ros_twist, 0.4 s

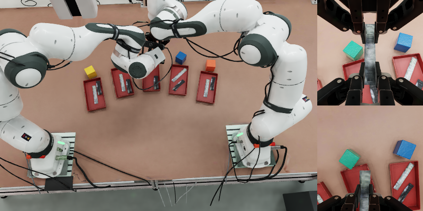R 486 -57 185, -1 0 -100, -30 -95 0, 19. L 426 -38 183, 68 -22 -70, -31 -95 0, 19. Camera -308 -25 1214, 40 -2 -92, -5 -100 0

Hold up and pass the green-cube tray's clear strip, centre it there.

right_twist: {linear: {x: -0.002, y: 0.000, z: -0.002}, angular: {x: 0.00, y: 0.00, z: 0.00}}
right_gripper: {position: 0.005}
left_twist: {linear: {x: -0.002, y: 0.000, z: -0.001}, angular: {x: 0.01, y: 0.01, z: 0.00}}
left_gripper: {position: 0.000}
